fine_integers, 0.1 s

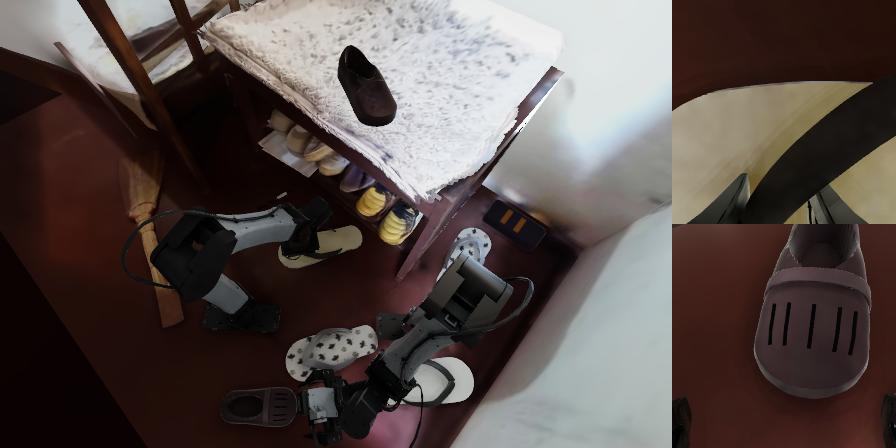R -200 33 55, -25 80 -55, 97 25 -6, 94. L 208 96 24, 19 5 -98, 27 -96 0, 30. Camera -154 -14 871, 47 1 -88, 6 -100 2
-19987,3328,5523,-13915,-17469,-6827,9393,20849,9639,2416,-30697,-4301,-3129,3015

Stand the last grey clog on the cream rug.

-20109,4596,7148,-14192,-16680,-7055,9374,20666,9815,2343,-30621,-4296,-3010,0
